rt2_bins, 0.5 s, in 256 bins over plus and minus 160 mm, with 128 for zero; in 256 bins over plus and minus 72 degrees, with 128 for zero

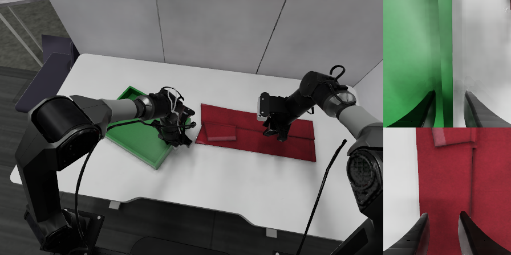R 382 -198 102, -4 25 -97, 100 1 -4, 26. L 308 99 31, -3 2 -100, -38 -93 0, 26. Camera 18 -21 708, 47 9 -88, 18 -98 0

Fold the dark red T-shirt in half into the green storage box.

0 158 85 127 122 126 78 188 138 118 155 129 122 130 189
